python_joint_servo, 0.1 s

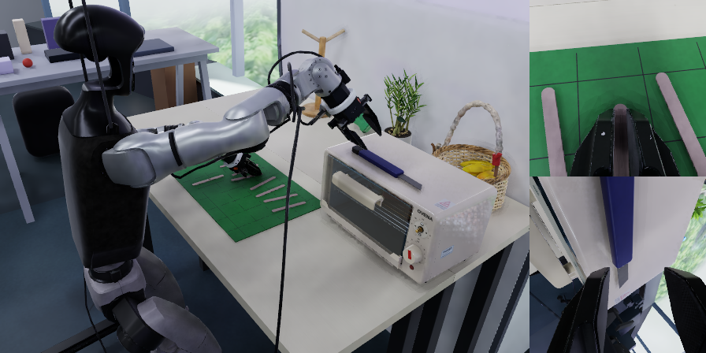R joints -110 -45 83 44 -16 30 74, 437 -241 245, 52 -39 -76, 81 -6 58, 36. L joints -40 26 -21 5 -59 53 36, 390 102 14, 73 -8 -68, -12 -99 -1, 8. Camera -168 -792 634, 47 72 -52, 84 -54 0
right.servo_j([-1.927, -0.788, 1.448, 0.761, -0.287, 0.523, 1.290])
right.gripper.move(0.036)
left.servo_j([-0.694, 0.462, -0.368, 0.091, -1.023, 0.920, 0.629])
left.gripper.move(0.008)

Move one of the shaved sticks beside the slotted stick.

right.gripper.move(0.037)
left.servo_j([-0.602, 0.425, -0.263, -0.182, -1.181, 1.052, 0.904])
left.gripper.move(0.000)
